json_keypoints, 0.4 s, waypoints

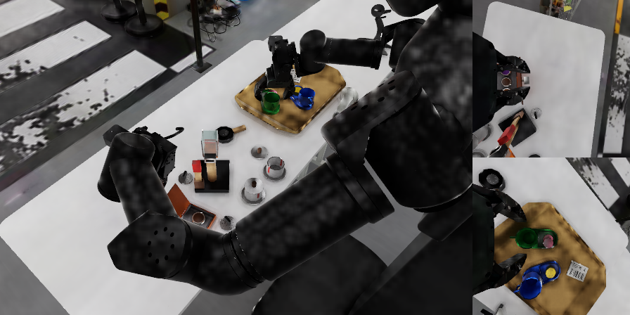R 493 -294 66, 21 -19 -96, -71 -71 -2, 83. L 484 301 135, 24 4 -97, 14 -99 -1, 38. Camera 5 535 918, 38 -48 -79, -78 -62 0
{"right": {"points": [467.6, -272.0, 181.1, 529.3, -258.1, 66.9, 456.4, -330.6, 65.0]}, "left": {"points": [455.7, 295.9, 251.3, 488.2, 272.5, 134.5, 480.1, 329.7, 135.1]}}

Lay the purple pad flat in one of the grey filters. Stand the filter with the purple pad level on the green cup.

{"right": {"points": [368.6, -221.1, 178.0, 449.3, -181.0, 83.3, 412.1, -276.3, 67.8]}, "left": {"points": [416.2, 308.9, 263.9, 422.3, 277.3, 143.8, 448.9, 336.4, 147.2]}}
